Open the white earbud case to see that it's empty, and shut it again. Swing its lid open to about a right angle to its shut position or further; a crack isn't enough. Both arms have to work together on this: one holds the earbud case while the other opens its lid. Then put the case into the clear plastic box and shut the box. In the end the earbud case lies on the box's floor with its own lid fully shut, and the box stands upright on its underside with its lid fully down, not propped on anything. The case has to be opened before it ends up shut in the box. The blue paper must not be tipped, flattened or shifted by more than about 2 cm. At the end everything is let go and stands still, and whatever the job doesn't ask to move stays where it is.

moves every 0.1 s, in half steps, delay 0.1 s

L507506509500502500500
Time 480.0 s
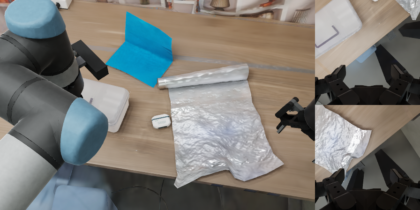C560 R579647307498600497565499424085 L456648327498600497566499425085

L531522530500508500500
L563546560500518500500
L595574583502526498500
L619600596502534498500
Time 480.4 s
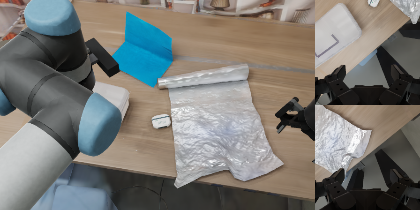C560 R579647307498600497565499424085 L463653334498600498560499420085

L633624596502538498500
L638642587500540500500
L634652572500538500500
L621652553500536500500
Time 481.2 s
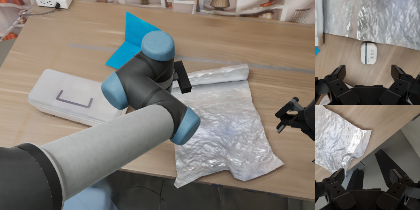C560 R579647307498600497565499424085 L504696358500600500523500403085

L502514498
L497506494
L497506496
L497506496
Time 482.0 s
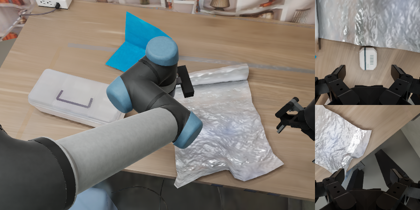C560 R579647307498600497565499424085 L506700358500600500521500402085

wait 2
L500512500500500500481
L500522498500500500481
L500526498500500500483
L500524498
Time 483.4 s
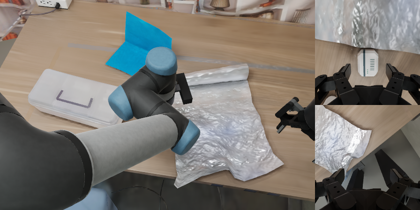C560 R579647307498600497565499424085 L506708358500600500522500402066

L500510500
L500510500
L498512498
L498512498
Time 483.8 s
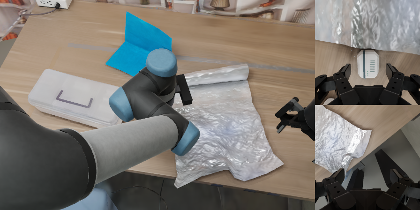C560 R579647307498600497565499424085 L506710358500600500522500402066

L498510498
L500508500
L500508500
L500508500
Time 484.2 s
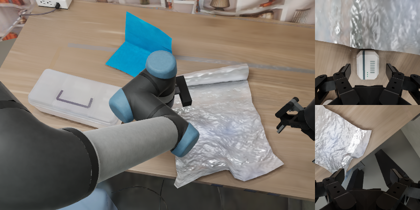C560 R579647307498600497565499424085 L506711358500600500522500402066

L500508500
L500506500
L500506500
L498508500
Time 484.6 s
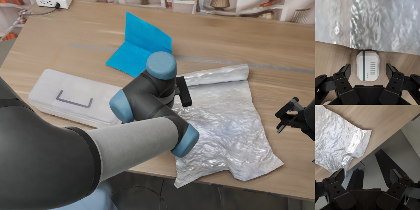C560 R579647307498600497565499424085 L506712358500600500522500402066

L498508500
L500508498
L500506498
L500508498
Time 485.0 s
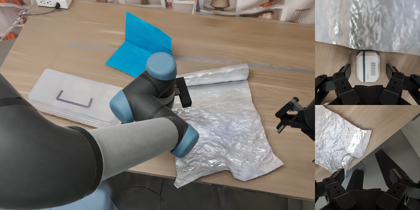C560 R579647307498600497565499424085 L506713358500600500522500402066

L498508500
L500506500
hold
L500502500500500500460
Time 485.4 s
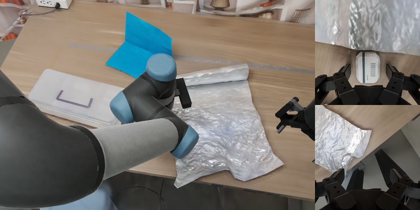C560 R579647307498600497565499424085 L506714358500600500522500402066

L500502500500500500460
L500502500500500500460
L500500500500500502460
L498496498500500502460
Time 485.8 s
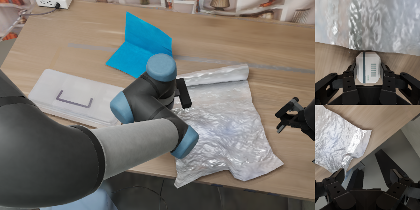C560 R579647307498600497565499424085 L506714358500600500522500402042

L500498500500500500460
L500498500500500500460
hold
hold
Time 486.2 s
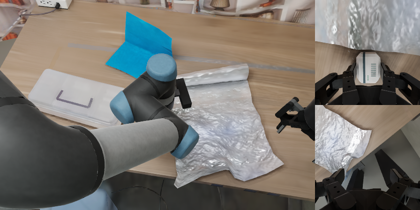C560 R579647307498600497565499424085 L505714358500600500522500402042

hold
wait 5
L493488497
L487480494
L481480493
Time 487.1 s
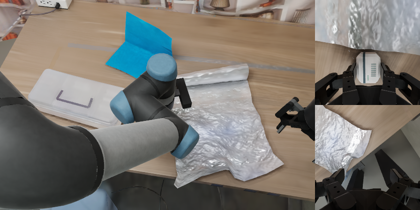C560 R579647307498600497565499424085 L505713357499600500522500402042

L477488493
L477494493
L477496491
L485498494
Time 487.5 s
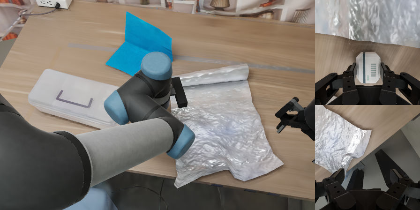C560 R579647307498600497565499424085 L502711356500600500522500402042

L485500494
L487502496
L483502494
L485502496
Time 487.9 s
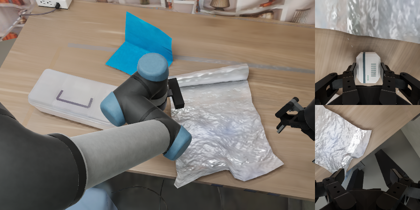C560 R579647307498600497565499424085 L500711355499600500522500402042

L485500496
L487500496
L487500496
L487502496
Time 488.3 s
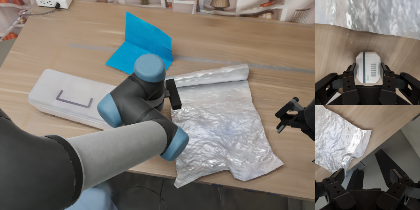C560 R579647307498600497565499424085 L498711355499600500522500402042

L490502497500498500490
L492502497
L493504497
L493504497
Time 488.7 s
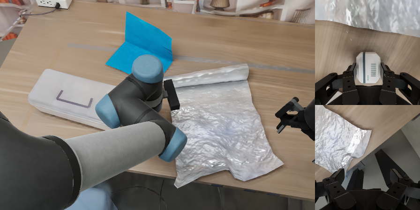C560 R579647307498600497565499424085 L496711354499600500522500403042

L493504497
L492506499
L492506497
L494506499
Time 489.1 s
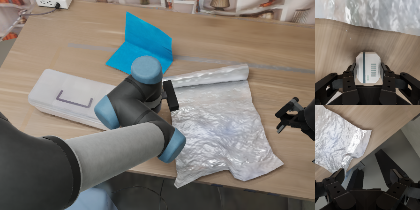C560 R579647307498600497565499424085 L496712354499600500523500403042

L495506497
L496508499
L493508497
L493508497
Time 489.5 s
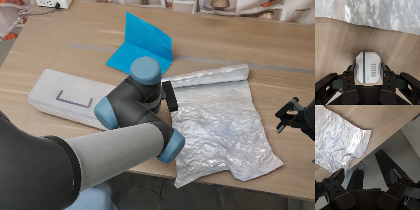C560 R579647307498600497565499424085 L495713354500600500523501403042

L493508497
L496506499
L496506499
L496504499
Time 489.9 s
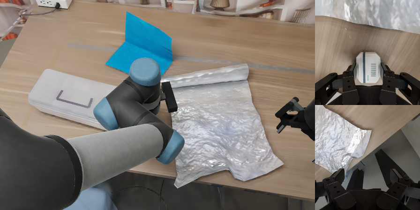C560 R579647307498600497565499424085 L495713354500600500523501403042

L496504499
hold
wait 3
L500500500500500500524
L500500500500500500524
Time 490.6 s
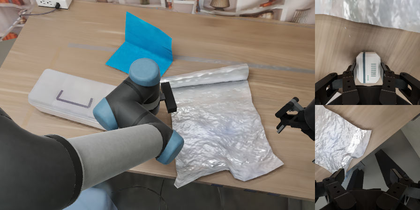C560 R579647307498600497565499424085 L495714354499600500523500403042

L500500500500500500524
L500500500500500500517
L500500500500500500505
hold
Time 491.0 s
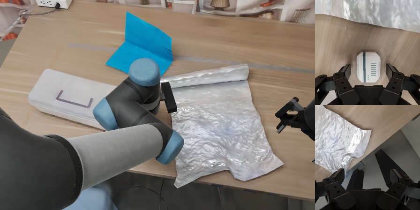C560 R579647307498600497565499424085 L495714354499600500523500403066

hold
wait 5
L500488500500500500519
L500476500500500500519
L502466500500500498517
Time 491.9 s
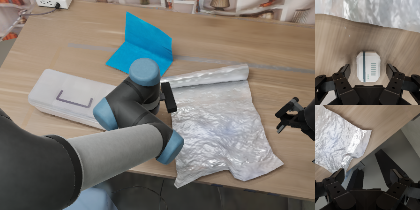C560 R579647307498600497565499424085 L494713354499600500523500403074

L502464502500500498505
L502462502
L503460504
L503460504
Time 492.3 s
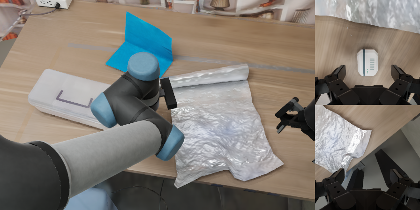C560 R579647307498600497565499424085 L494708353500600499523499403085

L503460504
L502460502
L505460503
L505472503
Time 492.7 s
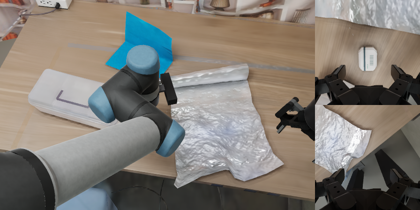C560 R579647307498600497565499424085 L494702353499600499523499403085

L505484503
L502492502
L502494502
L502496502
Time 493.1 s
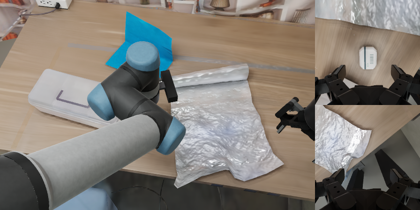C560 R579647307498600497565499424085 L494699354500600500523500403085

hold
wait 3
R491506505502496500500 L500490498500496498500
R481512509502492500500 L497482496499494494500
R473516512504490499500 L495474497499490492500
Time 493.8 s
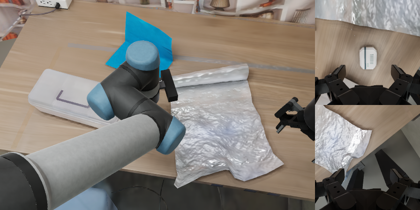C560 R579647308498600498565500424085 L495698354501600500524500403085

R471516512504490499500 L495476497499490490500
R472516514506490497500 L493476497499490490500
R472516514504488497500 L493476497499490490500
R477514511504490499500 L493480497499492492500
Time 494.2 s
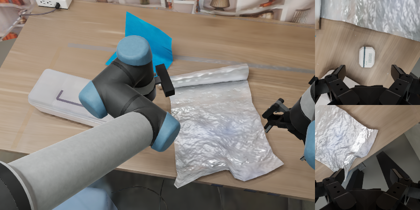C560 R574650310499600500570501429085 L494693353507600499529497404085

R477514509502490500500 L493482495499490494500
R477514511504492499500 L493482495499490492500
R472516514504490497500 L491480495499490492500
R474516514504490499500 L491480495497490490500
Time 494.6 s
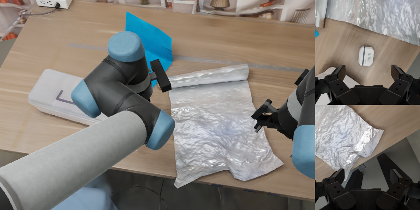C560 R570652312500600502574502433085 L494689353512599499534495406085

R471516512504488499500 L491480495497490492500
R473516512504490499500 L491480493497488492500
R475514512504492497500 L493482495499492494500
R477514511504492497500 L493482495499492492500
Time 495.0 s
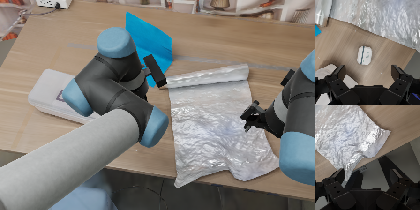C560 R565655314500600505578503438085 L493686352517599499540492409085

R475516512504490499500 L491484493499492492500
R473518512504488499500 L489482492499488490500
R472518514504488499500 L487482492499490492500
R472516514504490497500 L489482494499490492500
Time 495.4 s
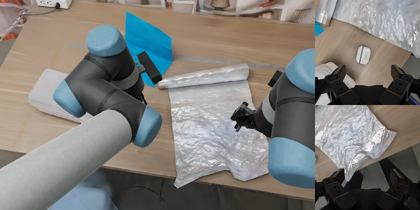C560 R560658316500600507582504443085 L491682351522597500544489411085

R472516514504490499500 L489482494499490492500
R477514509504492499500 L491486493497490492500
R477516509504490499500 L489488494497490492500
R475516512504490497500 L489490492499490492500
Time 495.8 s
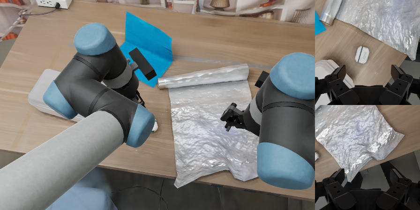C560 R556660318501600510585505448085 L490678350527596500549486414085

R472516514504488497500 L487488492499490492500
R471516512504490499500 L487488492499490492500
R473518512504490499500 L487488494497490490500
R471518512504490499500 L489488492499490490500
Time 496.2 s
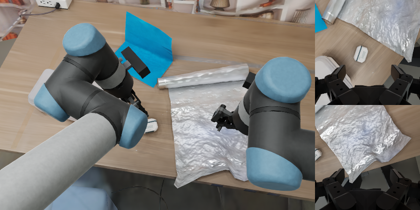C560 R551663320501599512588505453085 L488676349532595501553483417085

R477514511502490498500 L491490493499492492500
R475514510502490500500 L489492492499492494500
R477516511502490500500 L487492494499490492500
R472516514504490499500 L487492492499490492500
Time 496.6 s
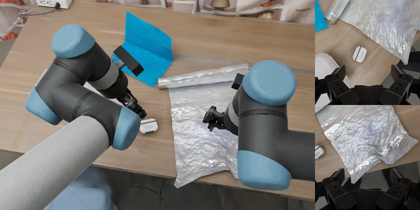C560 R547665322501599514591505459085 L487673348537593503556480420085

R472516514504490497500 L487492492499490490500
R471516512506490497500 L486492490497490492500
R473518512504488499500 L486492490497488490500
R477514509504490499500 L489492492497490492500
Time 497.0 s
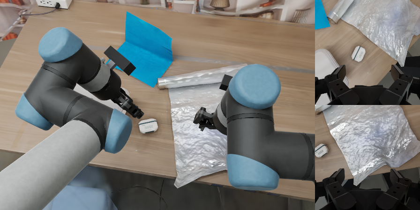C560 R542668325501599517593505465085 L485671347542591504560476424085

R477514511502490500500 L487494492499492492500
R475514512504492497500 L487494492499492492500
R472518514504490499500 L484494490499490492500
R471518512504490499500 L484492490499488492500
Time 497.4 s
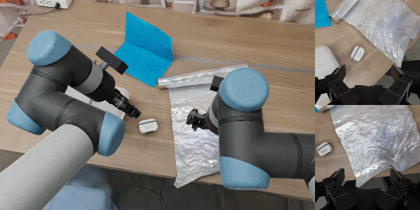C560 R538671327500598519595505470085 L483669346547588506563472427085

R471518512504488499500 L484492490499490492500
R471516512504488497500 L484494490499490490500
R475514510504490497500 L487496492497492492500
R477514509504492499500 L487496492497490492500
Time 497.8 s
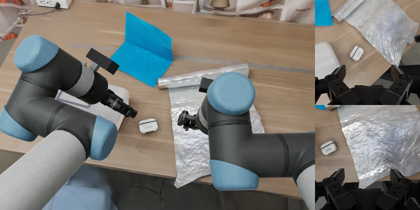C560 R533673329500598521597505477085 L481667344551586509565468431085

R475516510504492499500 L486494490497490492500
R473518512504490499500 L484494490499490492500
R471518512504488497500 L484494490499490492500
R473518512504488497500 L484494490499490492500
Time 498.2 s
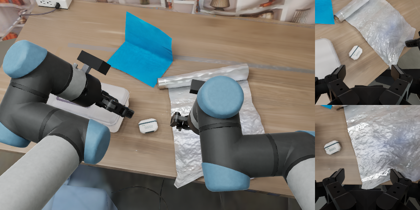C560 R529676331499597524598505482085 L479666343555583511567464436085

R471516512504488497500 L484494488499490490500
R477514511502492500500 L486494490499492492500
R475514512502492500500 L487494492497490492500
R475514512504490499500 L487494492497490492500
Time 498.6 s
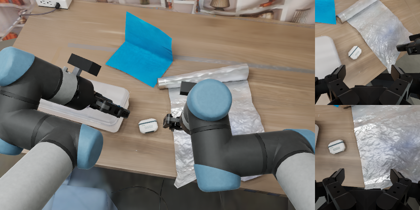C560 R524679333498597525599505488085 L476664341558580514569460439085

R470514514506488499500 L484494490497490490500
R472514514506488499500 L484494488499490492500
R472516514504490497500 L484494490499490492500
R472516514504490497500 L484494490499490492500
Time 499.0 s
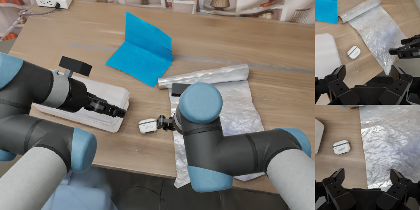C560 R520681335497596528600504495085 L474662340562577516570456444085

R475514512504492497500 L487496492499492492500
R476514514504490499500 L486496490497490492500
R476514514504490499500 L486496490497490492500
R474518514504488499500 L484494490497490490500
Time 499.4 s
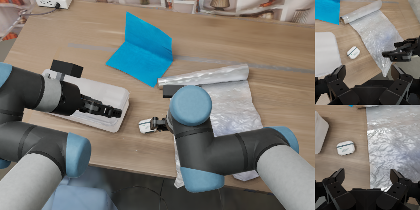C560 R516684337497596529600503501085 L472661339564574519571452449085

R474516514506488499500 L484494490499490490500
R474516516506488499500 L484494490499490490500
R472518514504488499500 L484494488499488492500
R475516512502492500500 L486496490499492494500
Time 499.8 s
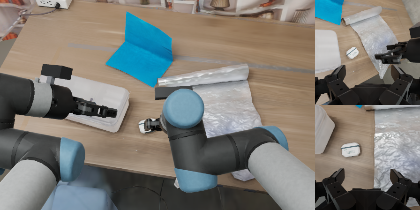C560 R511687339495595532600503508085 L469659337567570523571447453085

R477516511502492500500 L484494490499490492500
R478514513504494499500 L482492488496488488500
R474518516504492497500 L478490487496484486500
R474518516504492499500 L478490485496484486500
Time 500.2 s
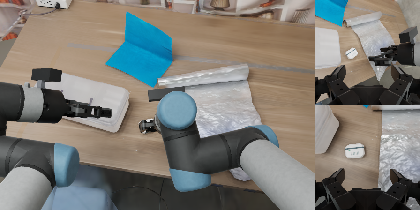C560 R507691341494594533599502512085 L467657335570566527571443459085

R478514513504494499500 L482492488499488490500
R481514511504494499500 L482492488499488490500
R481514511 L484492488499490490500
R482516513502494500500 L482492488498488488500
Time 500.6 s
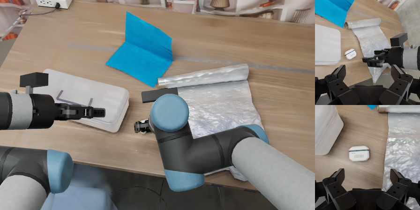C560 R504694343493594534599501516085 L464654334572562532570437465085

R482512513 L484494490497490490500
R485510510 L484496490497490492500
R485510508502496500500 L486496490497490492500
R489508508 L489498492499492494500
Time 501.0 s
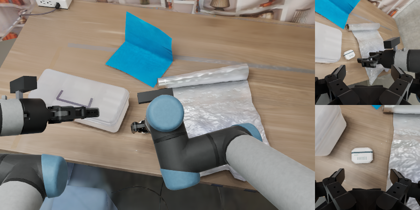C560 R501696344493594535598501518085 L461653332573558536568433470085

R489506508 L491498493499494494500
R491506507 L491498493499494496500
R489506508502498500500 L491498493497494494500
R491506507 L491498495497494494500
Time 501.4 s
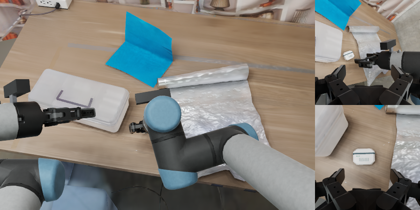C560 R500698345492593535598501519085 L459651331574555539567431473085

R491506507 L491500495497496494500
R493504507502498500500 L493500495499496496500
R491504507 L493502495500496498500
R493502507 L495502495500496498500
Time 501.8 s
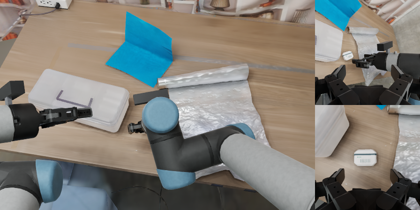C560 R499699345492593536598500520085 L458650330574553540565428475085

R493504505 L493502497497496496500
R495502505500498500500 L495502497
R495502505 L495502497498496498500
R495502507 L495500497500496498500
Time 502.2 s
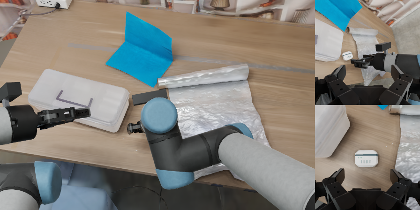C560 R498700346492593535598500521085 L457650330574552542564427476085

R495504507 L495502497
R493502507502498500500 L495502497499498496500
R493502505 L495502497
R495502505 L493502497497496496500
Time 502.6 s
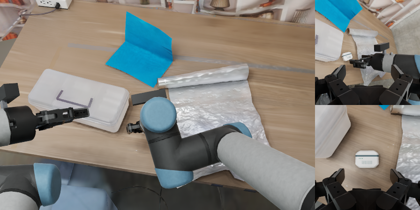C560 R497701346492593536598500522085 L457649329575551543564426477085

R495504505 L495502497
R495502505 L495502497
R495502505 L495502497500498498500
R497500505 L495502497
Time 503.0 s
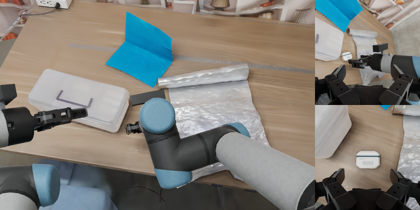C560 R497701346492593536597500522085 L456649329575550544563425479085

R497500505 L498502498
R497498505 L500504498
R497498505 L500504500
L500504500
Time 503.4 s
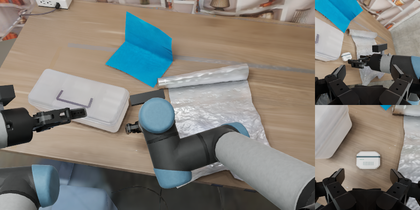C560 R496701347492593536597500522085 L456649329575550544563425479085

hold
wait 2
R501510504500498500491
R499522510500498500491
R500530512500500500492
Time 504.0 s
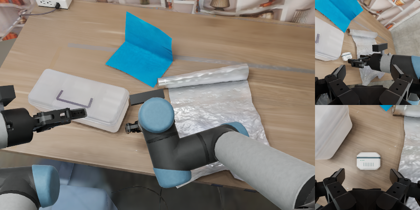C560 R496702347492593536597500523080 L456649329575550544563425479085

R502530514
R502530514
R502530514
R500530512
